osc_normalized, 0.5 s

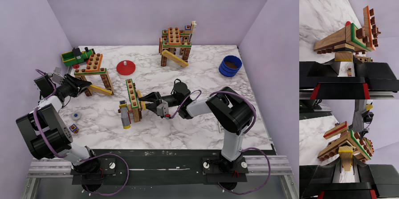R 269 79 126, -20 98 -3, 59 14 80, 31. L 377 363 127, 82 -42 -39, 12 -54 83, 31. Camera -107 49 848, 48 -1 -88, -1 -100 0

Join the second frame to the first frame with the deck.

[0.000, 0.000, 0.000, 0.000, 0.000, 0.000, 0.52, -0.004, 0.005, -0.072, 0.002, -0.008, -0.006, 1.00]
